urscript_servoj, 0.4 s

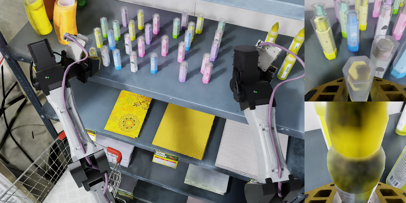R joints 21 105 126 -51 46 22, 468 -166 422, 83 -44 -35, -47 -88 1, 28. L joints 40 97 121 -66 58 35, 374 359 427, 85 -38 -36, -40 -92 3, 23. Camera -223 32 1124, 56 13 -82, 23 -97 0
servoj([0.3749, 1.8275, 2.2020, -0.8969, 0.7998, 0.3768]) # right
rq_move(179) # right
servoj([0.7053, 1.6875, 2.1166, -1.1498, 1.0053, 0.6111]) # left
rq_move(193) # left

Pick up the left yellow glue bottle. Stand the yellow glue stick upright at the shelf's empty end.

servoj([0.3871, 1.9771, 2.5944, -1.1593, 0.8090, 0.3901]) # right
rq_move(203) # right
servoj([0.7233, 1.8320, 2.5102, -1.4071, 1.0207, 0.6360]) # left
rq_move(218) # left
